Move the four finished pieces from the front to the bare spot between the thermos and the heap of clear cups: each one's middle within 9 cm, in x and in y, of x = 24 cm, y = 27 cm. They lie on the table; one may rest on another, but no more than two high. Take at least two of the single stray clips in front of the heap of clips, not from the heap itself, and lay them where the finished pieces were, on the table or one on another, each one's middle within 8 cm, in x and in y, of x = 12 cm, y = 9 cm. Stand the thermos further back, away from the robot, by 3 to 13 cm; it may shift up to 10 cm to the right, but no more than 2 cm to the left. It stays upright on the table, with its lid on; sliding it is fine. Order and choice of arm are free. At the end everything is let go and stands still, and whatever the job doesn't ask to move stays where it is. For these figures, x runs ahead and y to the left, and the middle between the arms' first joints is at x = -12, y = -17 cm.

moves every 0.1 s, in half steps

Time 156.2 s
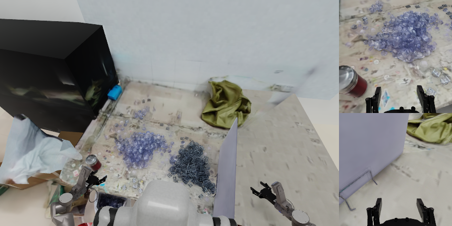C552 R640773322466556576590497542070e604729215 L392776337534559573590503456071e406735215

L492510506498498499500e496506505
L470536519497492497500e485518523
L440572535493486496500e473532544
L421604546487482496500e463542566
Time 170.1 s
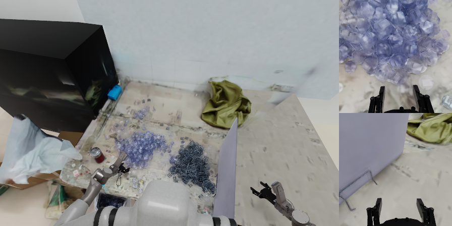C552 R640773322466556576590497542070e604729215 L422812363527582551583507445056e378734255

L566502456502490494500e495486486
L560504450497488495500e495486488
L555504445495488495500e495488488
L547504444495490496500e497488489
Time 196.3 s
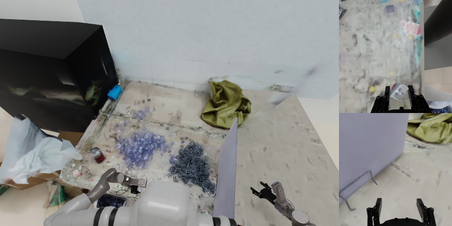C552 R640773322466556576590497542070e604729215 L452813323542590493484500401036e374729266

hold
L483504516499492502500e501500498
L437514555499476504500e503506490
L375524600501458504500e505512483
L324526617501444502500e509514475
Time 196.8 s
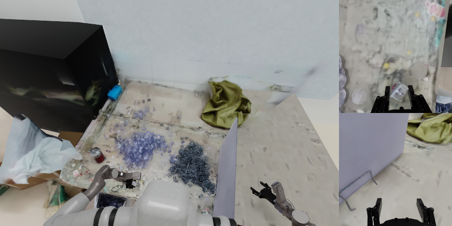C552 R640773322466556576590497542070e604729215 L436816336541591501504500400036e375730264

L303520603500438500500e509514474
L318510574501444498500e509512475
L375504540502462499500e505506483
L444502514500482500500e503502490
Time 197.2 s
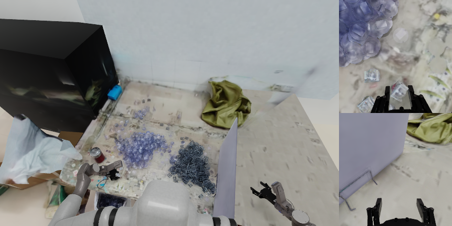C552 R640773322466556576590497542070e604729215 L407818348540591515534500406036e376732260

L487502501
hold
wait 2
L498504499
L498506501
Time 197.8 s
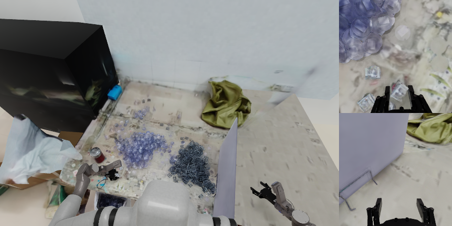C552 R640773322466556576590497542070e604729215 L406819348539591515536500407036e376732260

L499508502
L502510501e494490507
L500512500e492486506
L497510497
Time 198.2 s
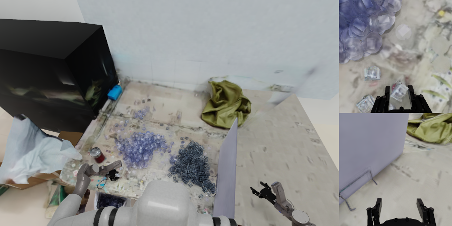C552 R640773322466556576590497542070e604729215 L406820349539591515536500407036e376731261

L499506498
hold
hold
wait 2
L500500500500500500514
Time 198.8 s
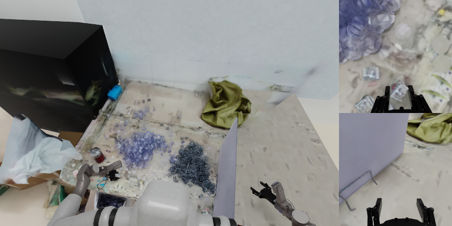C552 R640773322466556576590497542070e604729215 L406821348539591515536500407037e376731261

L499498502500500500514
L499486502500500500510
L500474500
L500468500
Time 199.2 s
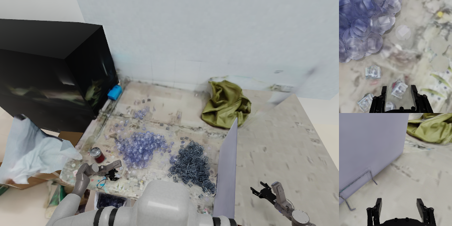C552 R640773322466556576590497542070e604729215 L406818348539591515536500407048e375729261

L500468500e485468500
L500468500e485466502
L498468499
L500476500
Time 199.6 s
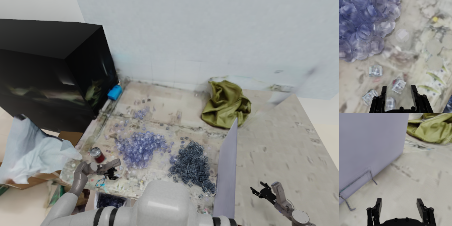C552 R640773322466556576590497542070e604729215 L406812348539591515536500407048e373724261

L502476501
L502472501
L502466501e490472497
L500468500e490470497
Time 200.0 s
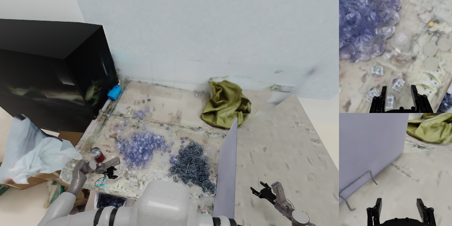C552 R640773322466556576590497542070e604729215 L406807349540591515536500407048e372721260

L498470499
L500470500
L502474501
L500486500
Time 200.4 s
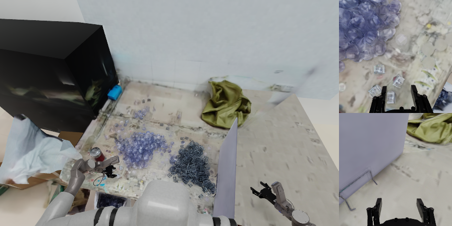C552 R640773322466556576590497542070e604729215 L406802349539591515536500407048e371719260

L501494498e496488499
L501498498e498488501
hold
hold
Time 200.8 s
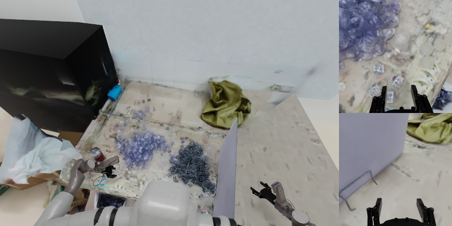C552 R640773322466556576590497542070e604729215 L406801348539591515536500407048e371718260

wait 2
L504500501e501502498
L508506500501500496500e502508499
L516512496500500494500e505516497
L524520494498498491500e507524498
L537526494497498489500e510532501
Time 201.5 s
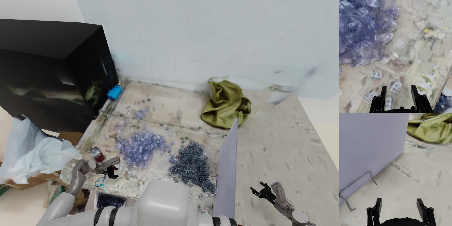C552 R640773322466556576590497542070e604729215 L410804348544589515536498407048e372721260

L547530494496500484500e513540504
L561532496497502482500e517546507
L579534499497502481500e522552512
L599532501498506479500e524556519
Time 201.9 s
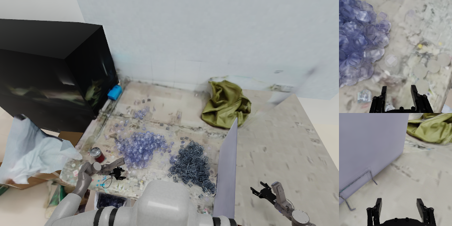C552 R640773322466556576590497542070e604729215 L421809347553584513535492407048e374728261

L615528503498510477500e529560529
L631522505499514475500e533562538
L648514506499518475500e538562550
L660504505499524475500e543558562
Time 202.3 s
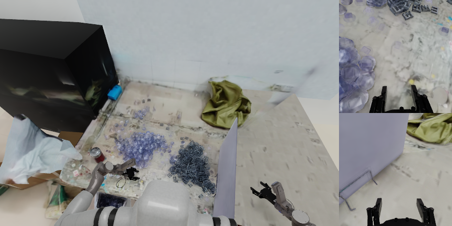C552 R640773322466556576590497542070e604729215 L450814348569572505522485404048e382741269

L670494501501530475500e548554574
L675486499503534480500e552546583
L675478490507538483500e554536590
L669470482508542486500e558524597
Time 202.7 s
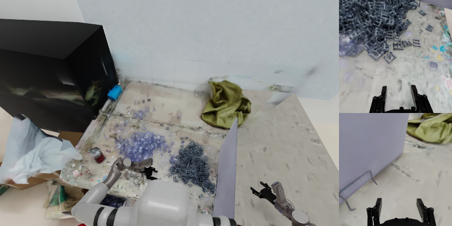C552 R640773322466556576590497542070e604729215 L481811347577563491500486401048e391749282

L659470473511546491500e561512602
L644470467513548497500e562500604
L625476462514550502500e564486605
L604482460517550507500e563474601
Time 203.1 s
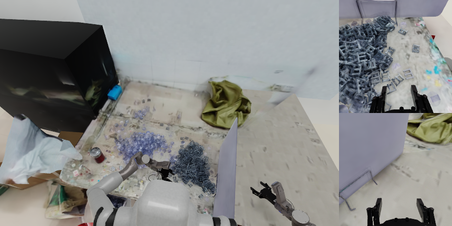C552 R640773322466556576590497542070e604729215 L512805339572562469464495407048e404749305

L582490460520548512500e561462596
L560498465523546515500e558454589
L538508475524544517500e557446580
L519516484523540521500e554442573
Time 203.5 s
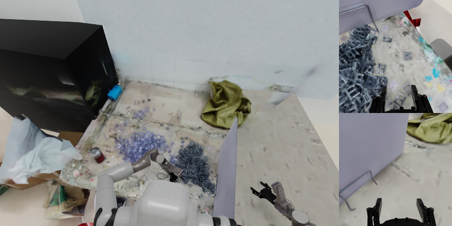C552 R640773322466556576590497542070e604729215 L523805333557572459440502420048e414741320

L503520497525536523500e553438564
L490520506525532523500e547438555
L481520516523528523500e542440545
L476518520521524522500e538446535
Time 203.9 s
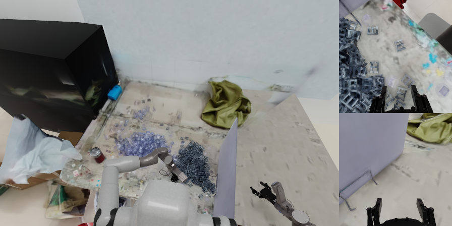C552 R640773322466556576590497542070e604729215 L522809333533586462422503437048e424729331

L475514524519518520500e532452528
L477510523516514517500e525460522
L481508522511510511500e519470514
L487506515506506508500e512482508
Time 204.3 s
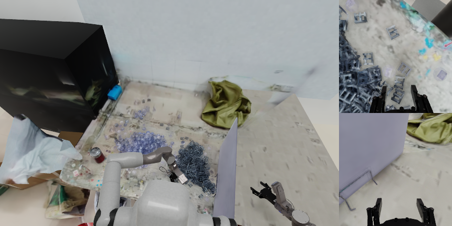C552 R640773322466556576590497542070e604729215 L518811337522592468417501445048e429722335

L492504506e505492504
hold
hold
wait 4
L501512498500506500495
